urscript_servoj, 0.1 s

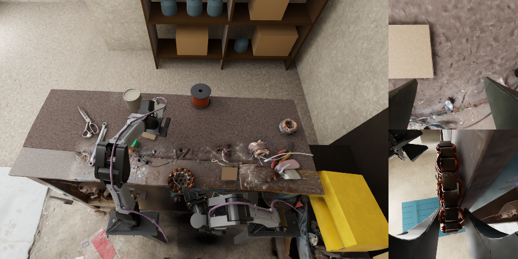R joints 92 136 38 79 73 107, 139 83 13, 94 31 -9, -8 -5 -100, 30. L joints -8 107 79 -32 7 9, 426 234 86, 47 -20 -86, -33 -94 4, 87. Camera -141 23 995, 54 2 -84, 1 -100 -2
servoj([1.6038, 2.3790, 0.6693, 1.3875, 1.2667, 1.8594]) # right
rq_move(168) # right
servoj([-0.1370, 1.8637, 1.3810, -0.5640, 0.1291, 0.1506]) # left
rq_move(0) # left

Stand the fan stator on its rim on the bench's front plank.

rq_move(255) # right
servoj([-0.0966, 1.8513, 1.3742, -0.4876, 0.1055, 0.2118]) # left
